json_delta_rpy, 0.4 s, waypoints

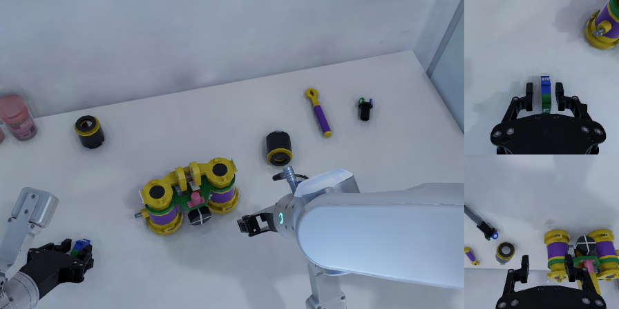R 489 -116 112, 47 10 -88, -20 98 0, 48. L 523 176 46, 62 -34 -71, -47 -88 2, 29. Camera 205 -3 744, 53 -12 -84, -21 -98 0

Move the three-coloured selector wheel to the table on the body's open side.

{"right": {"position": {"x": 0.3, "y": -0.2, "z": 0.0}, "rotation": {"roll": 0.3, "pitch": 0.2, "yaw": -0.2}, "grip": 0.71}, "left": {"position": {"x": 1.2, "y": -2.2, "z": -4.6}, "rotation": {"roll": -0.1, "pitch": 0.1, "yaw": 0.2}, "grip": 0.00}}
